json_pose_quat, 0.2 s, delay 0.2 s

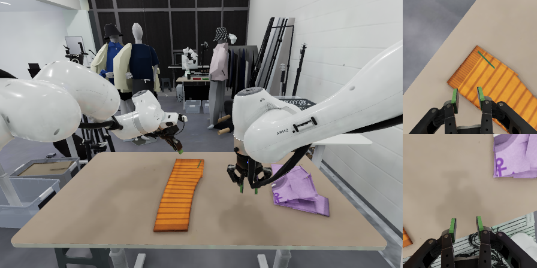R 382 -183 121, 11 -10 -99, -25 -96 7, 37. L 712 101 95, 28 -36 -89, -78 -62 1, 36. Camera -158 -32 563, 92 2 -40, 1 -100 -1
{"right": {"position": [0.382, -0.183, 0.121], "rotation": [0.045, 0.989, -0.126, 0.063], "gripper": 0.037}, "left": {"position": [0.712, 0.101, 0.095], "rotation": [0.106, 0.876, -0.420, 0.212], "gripper": 0.036}}

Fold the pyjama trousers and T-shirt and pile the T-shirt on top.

{"right": {"position": [0.399, -0.302, 0.111], "rotation": [0.045, 0.982, -0.174, 0.062], "gripper": 0.036}, "left": {"position": [0.733, 0.085, 0.094], "rotation": [0.077, 0.786, -0.581, 0.195]}}
